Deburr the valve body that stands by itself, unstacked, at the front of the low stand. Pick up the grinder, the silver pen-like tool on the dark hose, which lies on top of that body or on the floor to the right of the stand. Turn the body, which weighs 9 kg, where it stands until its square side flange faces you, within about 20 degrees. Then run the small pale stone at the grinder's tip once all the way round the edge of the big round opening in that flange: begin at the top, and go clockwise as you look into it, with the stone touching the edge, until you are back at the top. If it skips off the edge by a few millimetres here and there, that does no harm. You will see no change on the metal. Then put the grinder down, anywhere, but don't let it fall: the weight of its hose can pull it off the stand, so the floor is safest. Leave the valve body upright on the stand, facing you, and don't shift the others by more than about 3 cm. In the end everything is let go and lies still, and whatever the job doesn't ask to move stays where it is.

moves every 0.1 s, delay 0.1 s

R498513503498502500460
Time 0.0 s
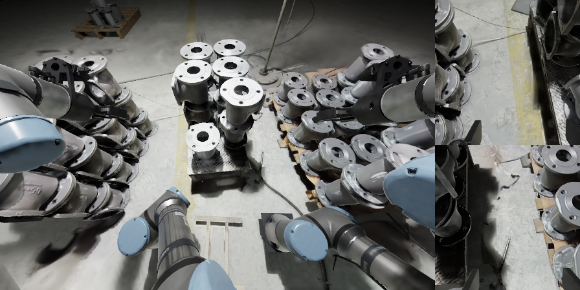C562 R593586322501588547600499500087 L406588327500588548600501500088

R497527507497503501460
R494553514493506501460
R492574520491508502490
R490591524488510502471
R488601526487512502486
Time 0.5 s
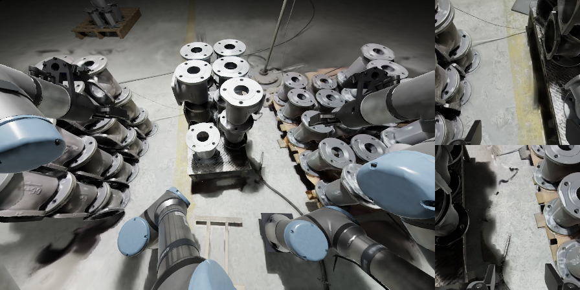C562 R592597325502590543600500496051 L406588327500588548600501500088

R487607527486512502495
R487609527486513502495
R488611526487512502500
R489612524487511502500
R490613521489510502500
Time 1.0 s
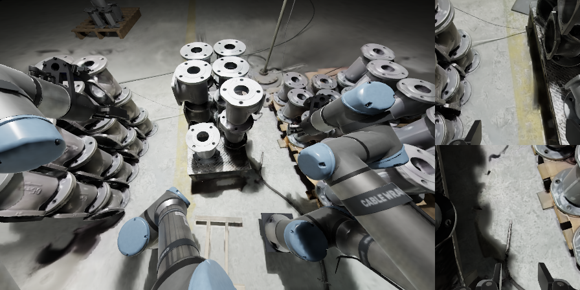C562 R588629333505595530599500483042 L406588327500588548600501500088

R491613518490509502500
R493614515492508502500
R494614512493506502500
R496615508495505501500
R497615505496503501500
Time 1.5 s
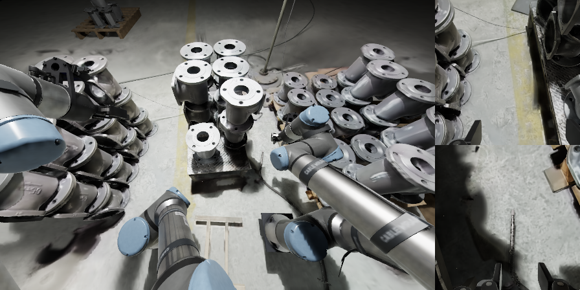C562 R585663339505598520597500474042 L406588327500588548600501500088

R498615502497502501500
R499615500
R500615499
R500614498
R500603497
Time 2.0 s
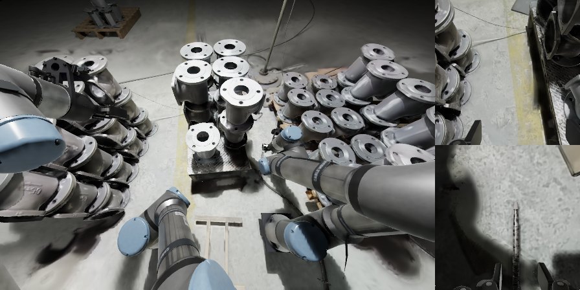C562 R584697341505599516596500472042 L406588327500588548600501500088

R500592497
R500573497
R500557498
R500537499
R500522500
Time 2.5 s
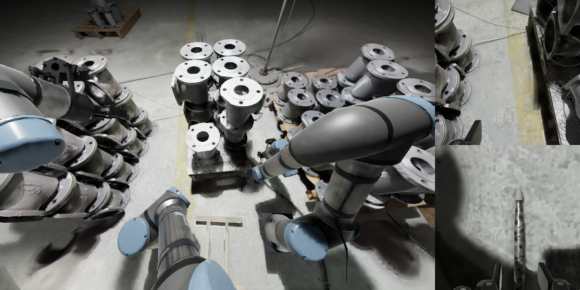C562 R585723340505599516596500472042 L406588327500588548600501500088

R500512500
R500506500
R500503501
hold
hold
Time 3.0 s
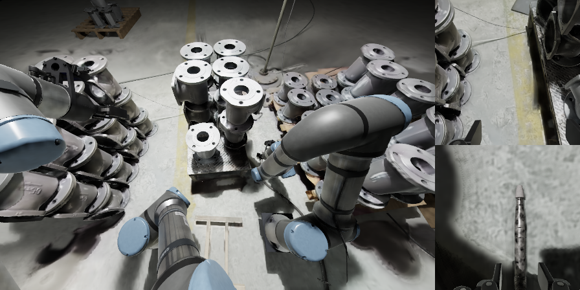C562 R585727340505599516596500472042 L406588327500588548600501500088

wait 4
R500504498
R501509498
R502520497
R503530495501501499500
R503531496
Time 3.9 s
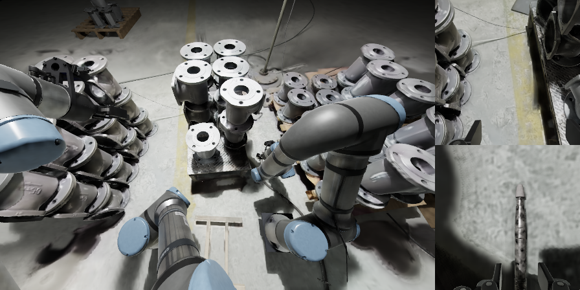C562 R585729340505599516596500472042 L406588327500588548600501500088

R502530497
R502524498
R501519499
R501512500
R500508500
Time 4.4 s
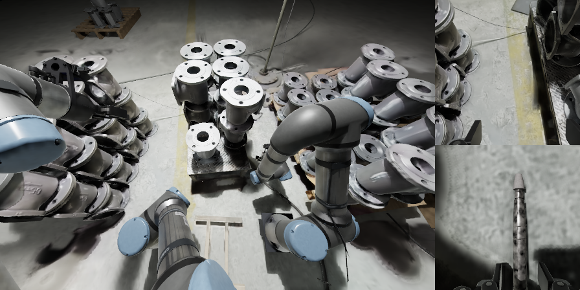C562 R585737339505598517596500471042 L406588327500588548600501500088

R500504500500500500460
R500502500500500500460
R500501500500500500460
hold
R500501500500500500473
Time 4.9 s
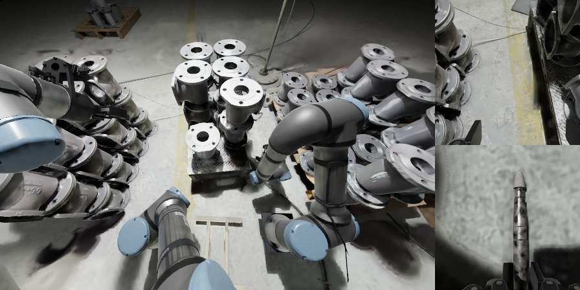C562 R585738339505598517596500471021 L406588327500588548600501500088

R500501500500500500484
R501501500500500500484
R501501500500500500484
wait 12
R500492498
R500484498
R500465496499499500490
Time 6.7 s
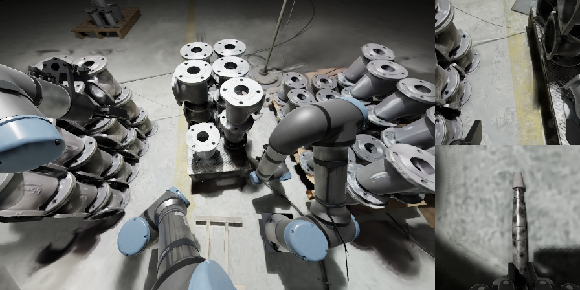C562 R585738339505598517596500471015 L406588327500588548600501500088

R500448495
R499427489499496500490
R499412482499494500490
R497401476499492500490
R496395471499491500490
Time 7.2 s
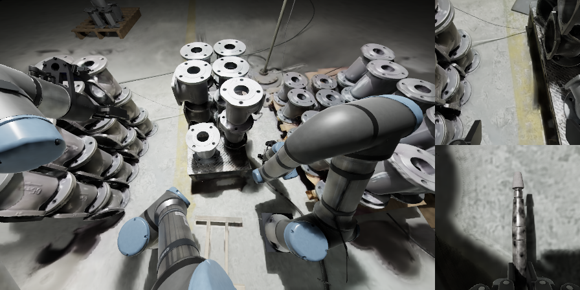C562 R585722337505598517596500474015 L406588327500588548600501500088

R485397463498490500490
R475401457498489500490
R457415450498489500490
R442428444498489501490
R428445441499489501490
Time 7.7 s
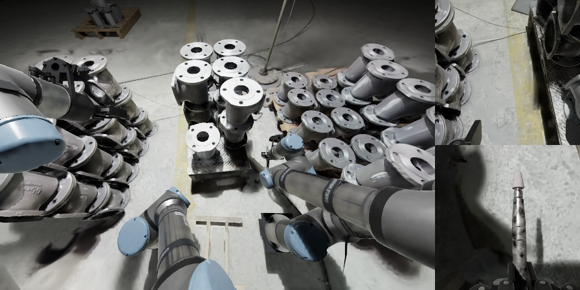C562 R579691327503599515599499484015 L406588327500588548600501500088

R419459439499490501490
R414466440500491501490
R411470441501492502490
R409467443503493504490 L511508504497503501491
R409464445505494506490 L522516507495506502491
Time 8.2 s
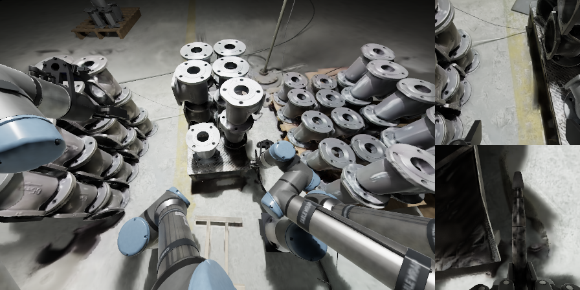C562 R554678309500599515600501494015 L407588327500588547600501500088

R409459449507496508490 L543531515490513503491
R409454451509497510490 L561544521486518504490
R409449454511498512490 L575554525482522505500
R409445456512499513490 L584560528480524506500
R409442457513499514490 L589563529479526507500
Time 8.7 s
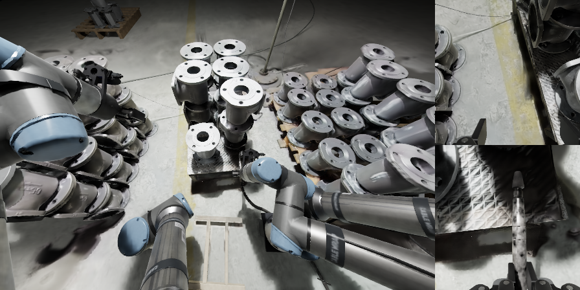C562 R527666294491597522600509499015 L420597331503593537599503486079

R410441458513500515490 L591564529479526507500
R410440458513500515490 L592563530479527508500
R409440458513500516490 L592564530479527508500
R418445462512500514490 L583558527482524507500
R426452466510499513490 L574552524484522506500
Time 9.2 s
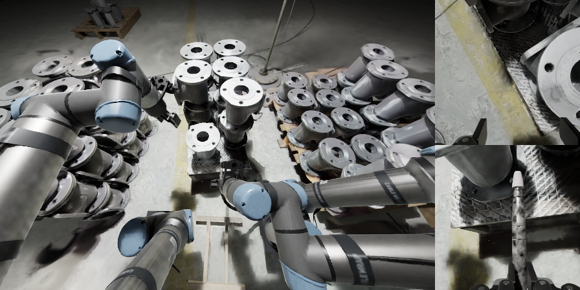C562 R500648282477591535597524501015 L446616341503599515591503459078

R442462473508499510490 L559541518487517505500
R455470479506500508490 L546532514490513503500
R471480486504500505490 L530521509493509502500
R482487492503500503490 L518513505496505501500
R491493496 L510507503498503501500
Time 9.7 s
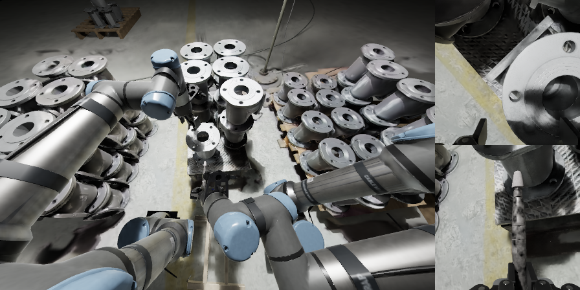C562 R483638274468585542594533504015 L463628346501600501583500444078

R496496498 L505503502
R498498499 L502502501
hold
hold
hold
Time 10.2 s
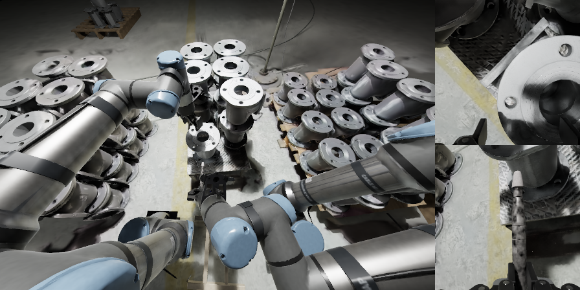C562 R481636273467584543594534505015 L465629347500600500582500442078

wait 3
L501506502
L501512503
L502526504500501500500
L502538505
L502542503
L501542502
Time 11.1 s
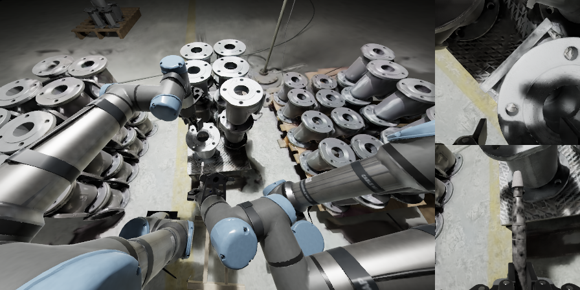C562 R481636273467584543594534505015 L465634348500600500581500442078

L501535500
L500528500
L500519499499501500460
L500512499499501500460
L500507499499501500460
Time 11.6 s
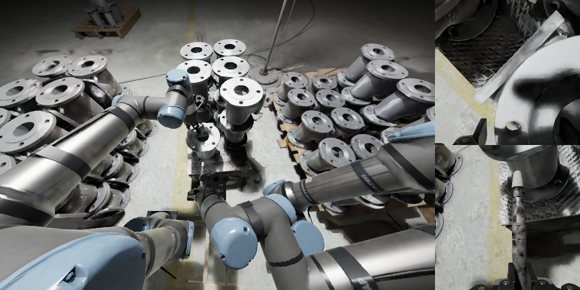C562 R481636273467584543594534505015 L465644349500600500581500441078

L500504499
L500502499500500500460
L500502499500500500460
L500502499500500500460
L500502499500500500460
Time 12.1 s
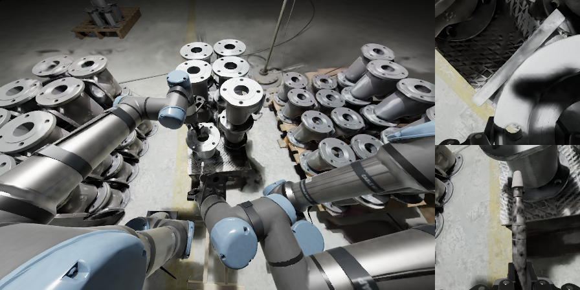C562 R481636273467584543594534505016 L465644349500600500580500441062

L500502499
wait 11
L499501498499498500490
L498501497499496500490
L497500495499492500490
L496499493499488500490
L494498490499483500490
L493498488499478500490
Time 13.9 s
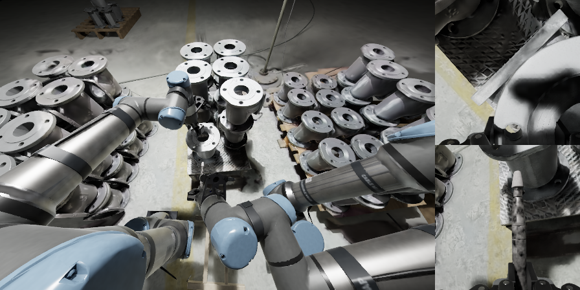C562 R481636273467584543594534505016 L465645348500600500583500445062

L493497486500475500490
L493496485500473500490
L494497485500472500490
L495497485500472500490
L496497485501471500490
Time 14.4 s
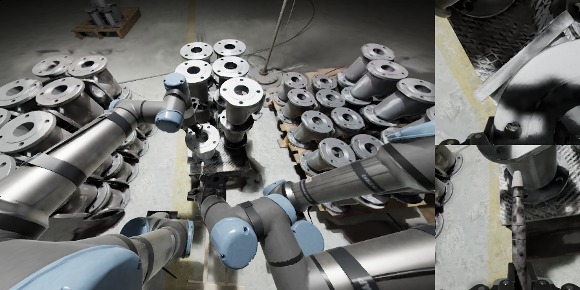C562 R481636273467584543594534505016 L463645344500600499594500467062

L496498485501471500490
L496498483501467500490
L497498482500467500490
L498499483500469500490
L499499482500467500490
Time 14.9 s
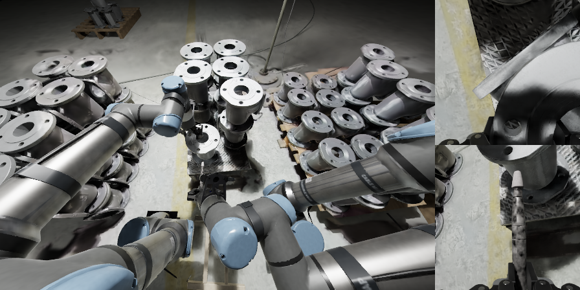C562 R481636273467584543594534505016 L462644340500600500600500492062

L500499481500467500490
L501499482500469500490
L502499483500470500490
L503499484500471500490
L504499484500471500490
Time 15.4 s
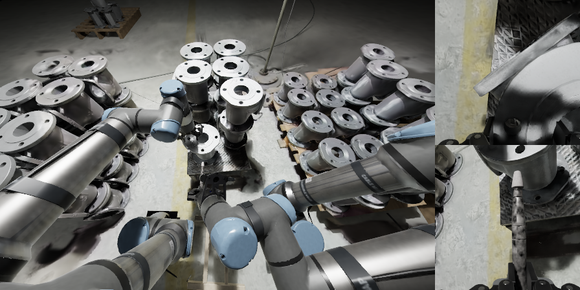C562 R481636273467584543594534505016 L462644335500600499597500525063

L505500485500471500490
L506500485500471500490
L507500485500471500490
L509500485500469500490
L511499482500462500490
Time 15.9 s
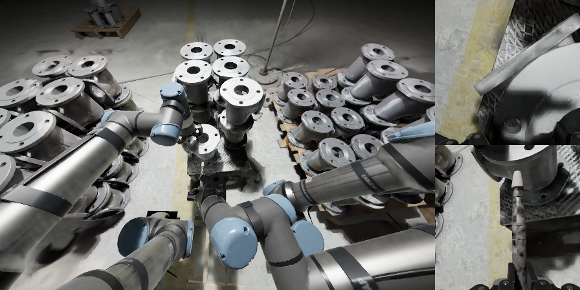C562 R481636273467584543594534505016 L463645332500600500589500545063

L512498481500462500490
L512497483500464500490
L515497481500457500490
L516497481500456500490
L515497485500461500490
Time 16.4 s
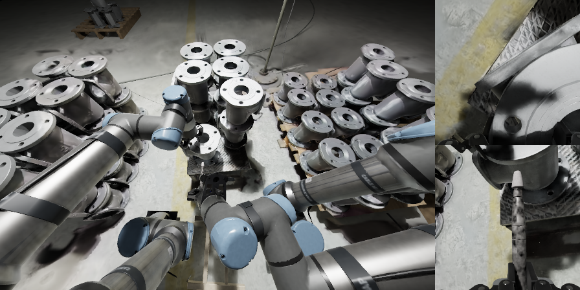C562 R481636273467584543594534505016 L466645328500600499571501571064

L514497488500466500490
L514497490501467500490
L517497489500462500490
L517497490500463500490
L518496491500462500490
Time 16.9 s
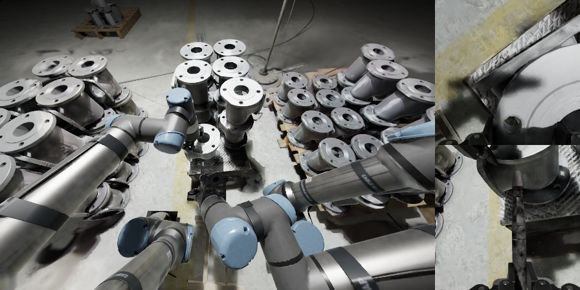C562 R481636273467584543594534505016 L469645326500600499552501586063

L521496490500454500490
L522496490500453500490
L520496493500459500490
L523496493501454501490
L524497494500452500490
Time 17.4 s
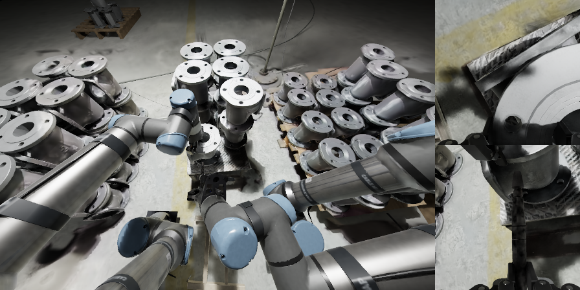C562 R481636273467584543594534505016 L473645324500600499527501596064

L522497497500458500490
L521497499501458500490
L525496500501450500490
L526496500500449500490
L524496502500455500490
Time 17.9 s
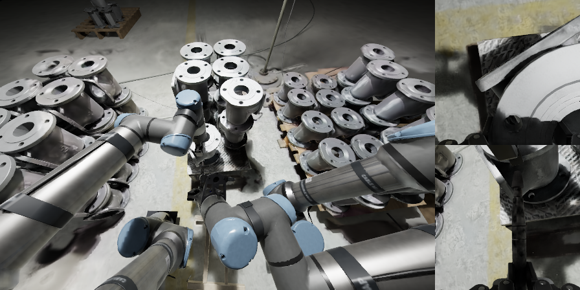C562 R481636273467584543594534505016 L477645323500600499499501600064

L525496504500452500490
L525496506501452500490
L522497508501458500490
L521497509501458500490
L524497511501451500490
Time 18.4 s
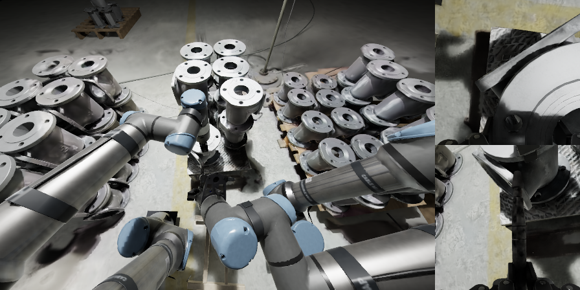C562 R481636273467584543594534505016 L481645324500600499473501596064

L523496511501451500490
L523496511500451500490
L524497513501450500490
L520497512501458500490
L519497512501459500490
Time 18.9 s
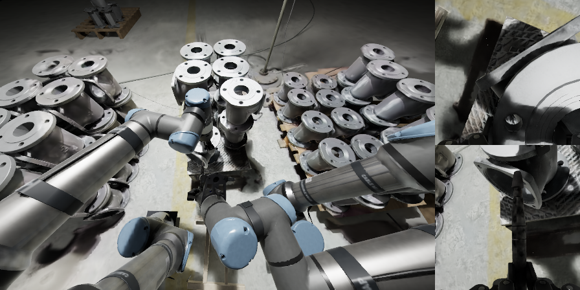C562 R481636273467584543594534505016 L484645325500600499451501587064

L517496511500463500490
L513497509500470500490
L514496510500468500490
L512495510500470500490
L509495508500477500490
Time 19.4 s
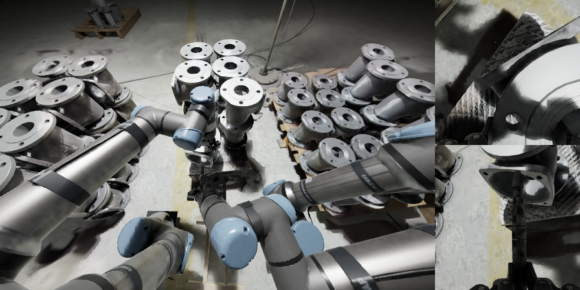C562 R481636273467584543594534505016 L487645327500600499429501571064

L508495508500480500490
L507495507501484500490
L506496506501487500490
L506496507501485500490
L505495506501487500490
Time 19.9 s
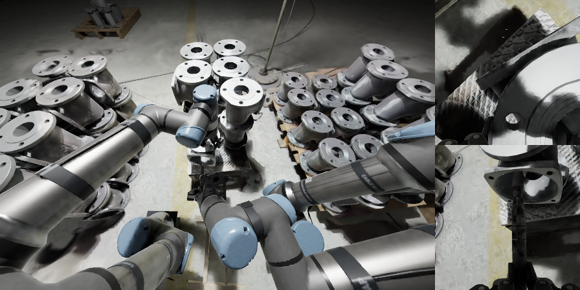C562 R481636273467584543594534505016 L489645329500600499419500559064

L504496506501488500490
L505496507501487500490
L504495506500488500490
L504495506500488499490
L504494505500489499490
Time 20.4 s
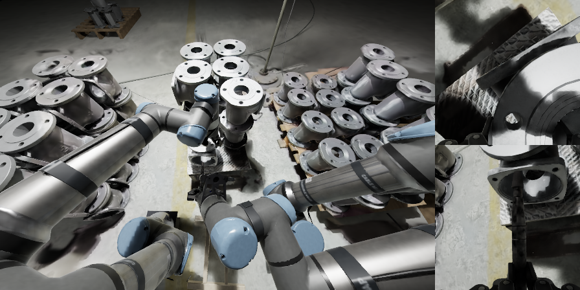C562 R481636273467584543594534505016 L490645330499600499414500551064

L503495505501491499490
L503495505501491499490
L504495506501489499490
L503495505500492499490
L503496504500494500490
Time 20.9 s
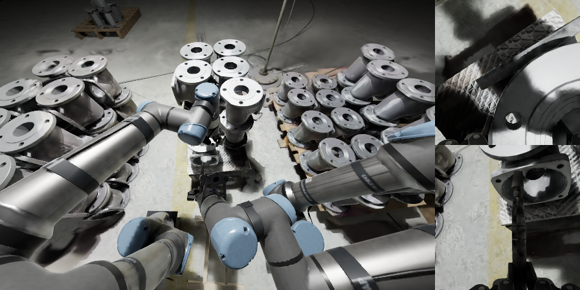C562 R481636273467584543594534505016 L490644331500600499410500544064

L502496503501497500490
L502496503
L500500500500500500490
hold
hold
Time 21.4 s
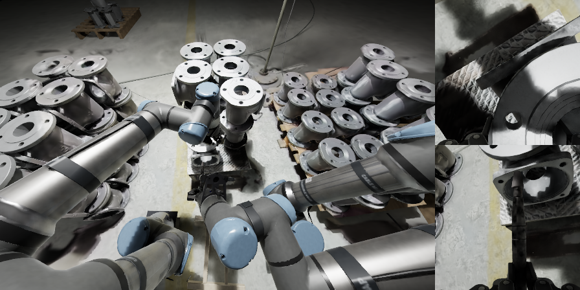C562 R481636273467584543594534505016 L491644331500600499409500541064

hold
hold
hold
hold
hold
